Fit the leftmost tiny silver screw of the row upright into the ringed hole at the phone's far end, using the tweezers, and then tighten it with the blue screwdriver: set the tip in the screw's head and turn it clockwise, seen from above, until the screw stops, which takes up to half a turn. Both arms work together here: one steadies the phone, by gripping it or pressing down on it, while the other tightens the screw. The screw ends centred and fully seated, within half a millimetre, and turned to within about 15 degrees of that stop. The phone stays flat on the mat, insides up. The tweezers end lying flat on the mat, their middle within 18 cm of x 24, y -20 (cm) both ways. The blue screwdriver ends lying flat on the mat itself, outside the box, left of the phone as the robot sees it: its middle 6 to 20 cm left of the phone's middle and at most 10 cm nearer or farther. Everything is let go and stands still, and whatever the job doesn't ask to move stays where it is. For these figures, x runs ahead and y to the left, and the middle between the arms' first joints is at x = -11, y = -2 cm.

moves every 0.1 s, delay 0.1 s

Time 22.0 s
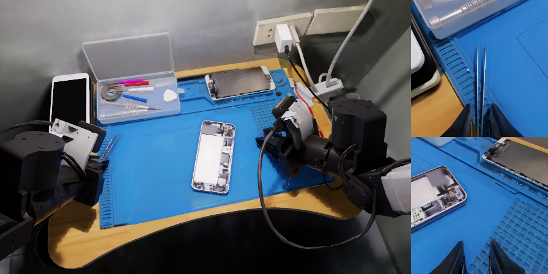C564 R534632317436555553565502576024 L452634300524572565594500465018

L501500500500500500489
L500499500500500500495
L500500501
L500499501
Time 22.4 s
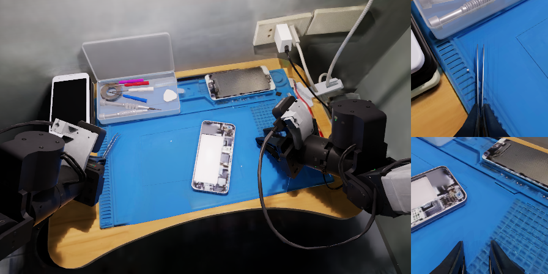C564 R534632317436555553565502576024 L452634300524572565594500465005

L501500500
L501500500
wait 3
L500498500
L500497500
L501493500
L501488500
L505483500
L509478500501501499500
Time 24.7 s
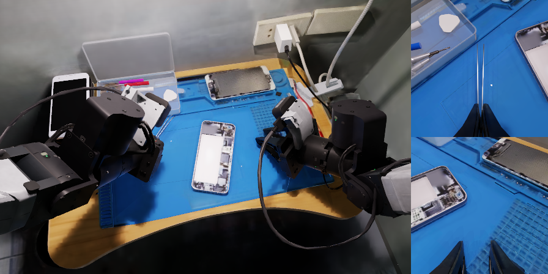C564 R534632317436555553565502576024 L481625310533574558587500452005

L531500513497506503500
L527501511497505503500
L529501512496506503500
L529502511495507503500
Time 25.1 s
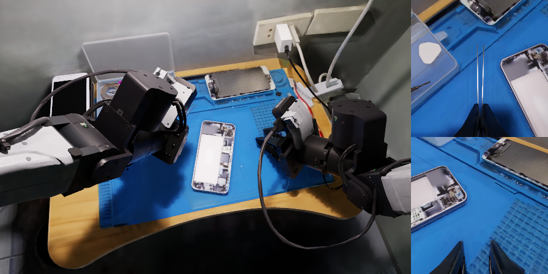C564 R534632317436555553565502576024 L489624315533576556586500449005

L526502510496507503500
L525504508496507503500
L521505504496506504500
L521505505496506503500
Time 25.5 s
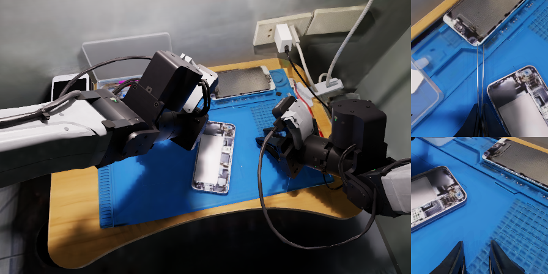C564 R534632317436555553565502576024 L497624320535578552583500445005

L516505502496505503500
L512506500497504503500
L510507499497504503500
L509508499498504502500
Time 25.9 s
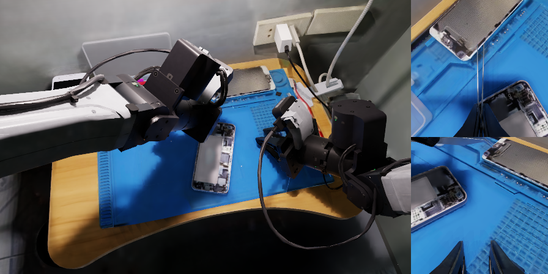C564 R534632317436555553565502576024 L503624323535580549582500442005

L509507500498503502500
L506505499498503501500
L506506499
L505507498
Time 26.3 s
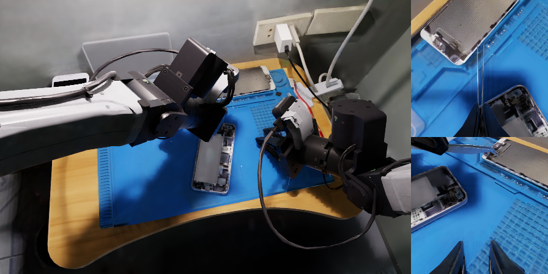C564 R534632317436555553565502576024 L505626324535581548581500441005

L505507498
L505506498
L506504499
L506502499
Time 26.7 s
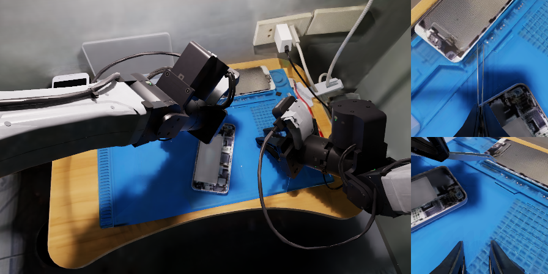C564 R534632317436555553565502576024 L505628323534582546580500440005

L505501500
L505500500
L505500500
L505500500
L504500500
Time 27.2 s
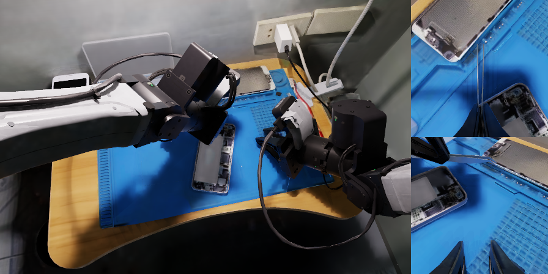C564 R534632317436555553565502576024 L505628323535582546580500440005

L503499500
L502499501
hold
hold
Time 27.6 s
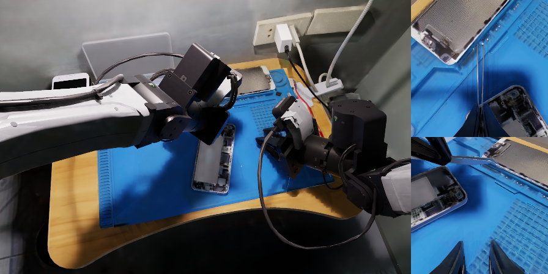C564 R534632317436555553565502576024 L506628323536581546579500439005

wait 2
L501503500
L502506501
L504507502
L503505502
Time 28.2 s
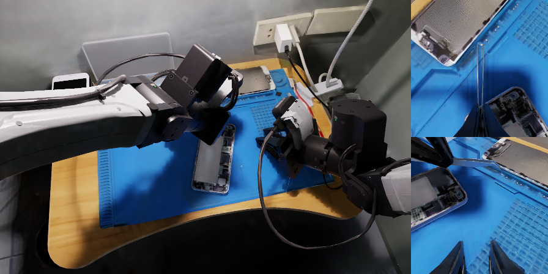C564 R534632317436555553565502576024 L507630323535582546579500439005

L502501502
L501499502
L501498502
hold
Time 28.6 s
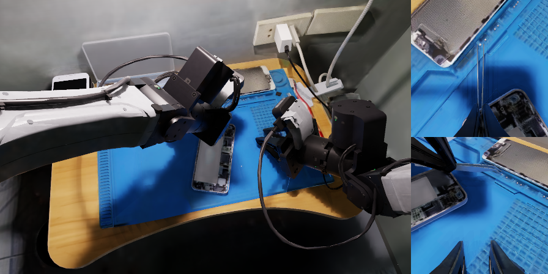C564 R534632317436555553565502576024 L507630324536581546579500439005

hold
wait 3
L500500500500498500500
L500500501
hold
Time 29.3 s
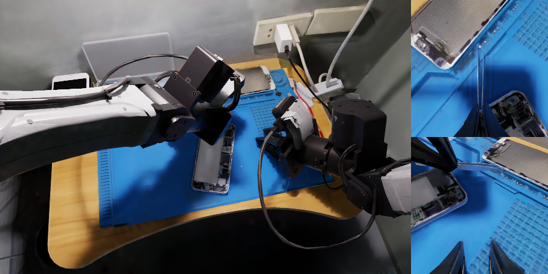C564 R534632317436555553565502576024 L508630324536581546579500439005

hold
hold
hold
L499501500499497499500
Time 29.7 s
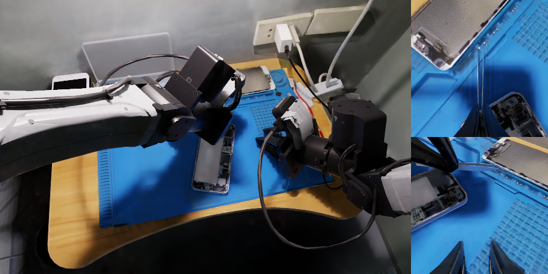C564 R534632317436555553565502576024 L508630324536581546580499439005

L499500500498496498500
L499501500498497498500
hold
hold
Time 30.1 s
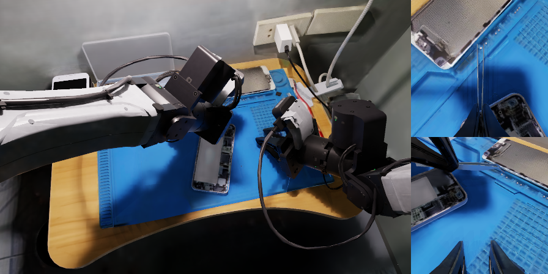C564 R534632317436555553565502576024 L508630324536581546581497442005

hold
L499502500500501501500
L499503499500502502500
L499503499
L499502499
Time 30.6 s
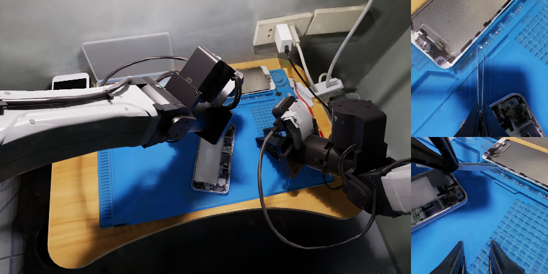C564 R534632317436555553565502576024 L508630324536581546582497442005

hold
hold
hold
L499502500
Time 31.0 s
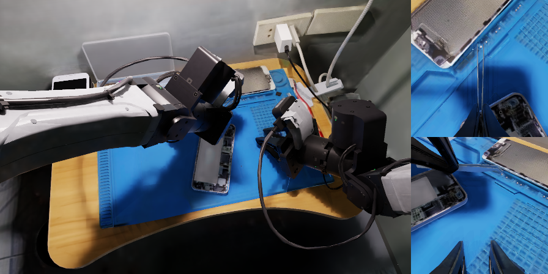C564 R534632317436555553565502576024 L508631324536581546581498441005

L499503499500502502500
L499503499
L499502499
hold
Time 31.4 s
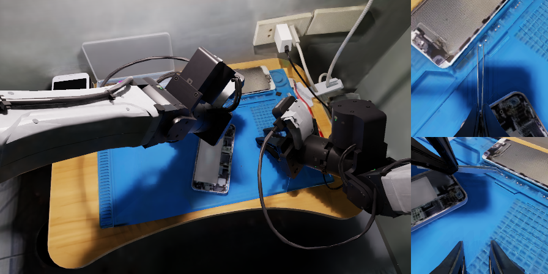C564 R534632317436555553565502576024 L508631324535582546580499440005

hold
hold
L500501500500500500496
hold
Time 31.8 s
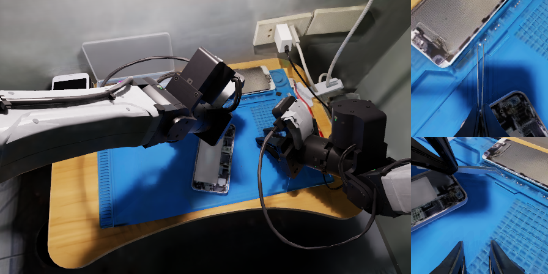C564 R534632317436555553565502576024 L508631324535582545580499440004

hold
hold
hold
L500500500500500500509
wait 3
L500499500
L500498500
L500494500
L499491499
L497488495
L495485490
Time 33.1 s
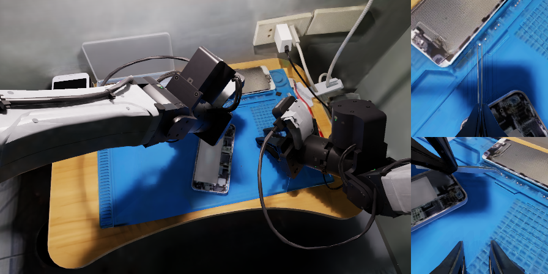C564 R534632317436555553565502576024 L508631324535582545580499440003

L490484481502501499500
L486483472502502498500
L484486468503503497500
L489486475505503495500
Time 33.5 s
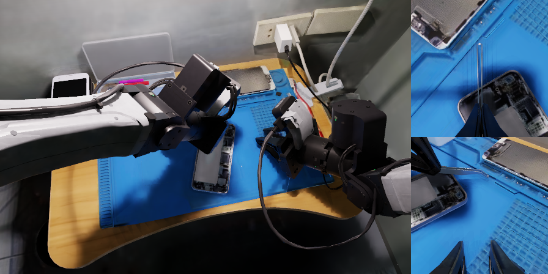C564 R534632317436555553565502576024 L504631318535583544579499439003

L492487481506503495500
L497486488505502495500
L499486491505502495500
L499487493505502495500
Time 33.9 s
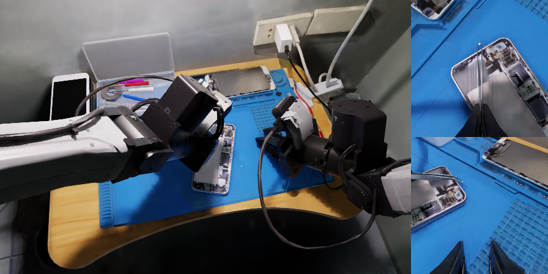C564 R534632317436555553565502576024 L501631311537582544577499437003

L498490491505502495500
L498490491504502495500
L500489493504502496500
L500491495503502496500
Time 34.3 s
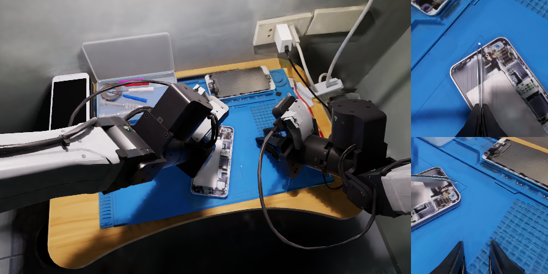C564 R534632317436555553565502576024 L500631309538580545577499436003

L500493496503501497500
L500494496503501497500
L499494496503501497500
L500494496502501498500
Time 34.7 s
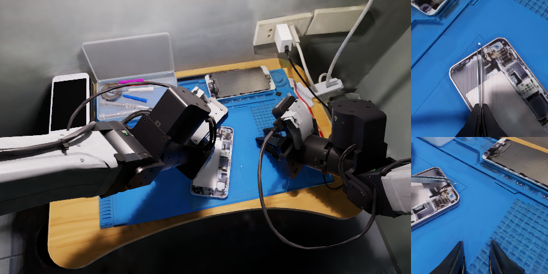C564 R534632317436555553565502576024 L500632309540579546576499435003

L499493496
L499493496
L499493496
L499493496
L499493496
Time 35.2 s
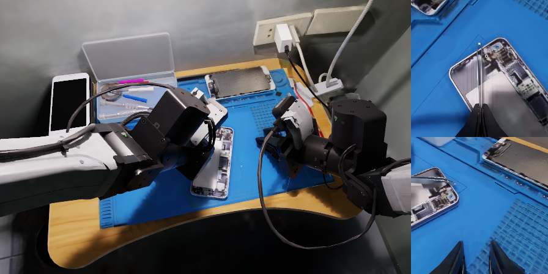C564 R534632317436555553565502576024 L500631309540579546576500435003

L500494498
L500496500
hold
hold
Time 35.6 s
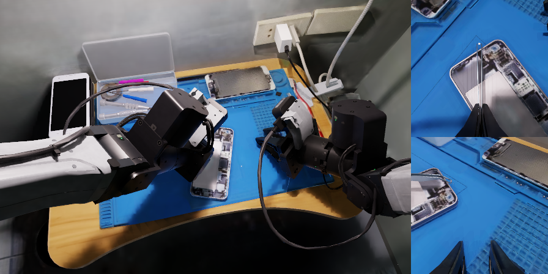C564 R534632317436555553565502576024 L500630308541578547576499435003

hold
L500498501501500499500
L501495501
L501495499
L501496498
L500498496
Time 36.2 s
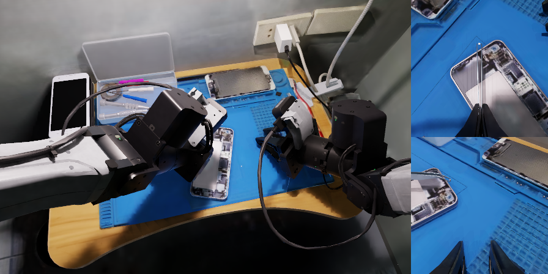C564 R534632317436555553565502576024 L500629308542578547576499434003

L499500494
L500500494
L500499494
L501500497
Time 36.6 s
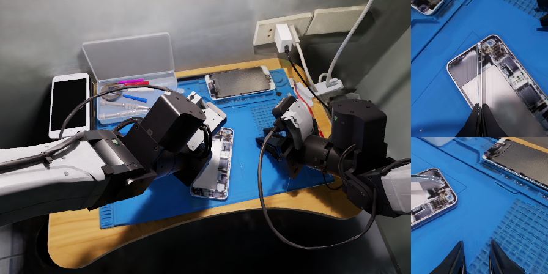C564 R534632317436555553565502576024 L499629306542578547575500434003

L500501499
L500502501
L500503501
L500502501
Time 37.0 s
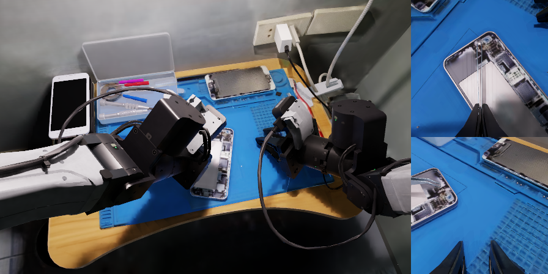C564 R534632317436555553565502576024 L499630305542578546574500433003

L501502502
L501501502
L501501502
L501501501
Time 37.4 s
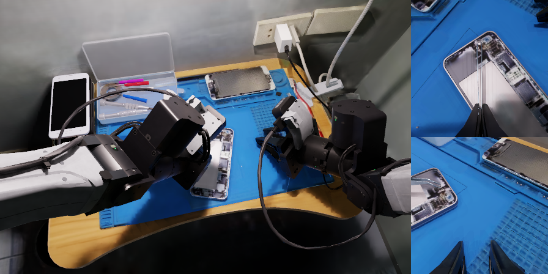C564 R534632317436555553565502576024 L499630305543577547574499433003

L501502501
L501502501
L500502501
L499502501
L499503500
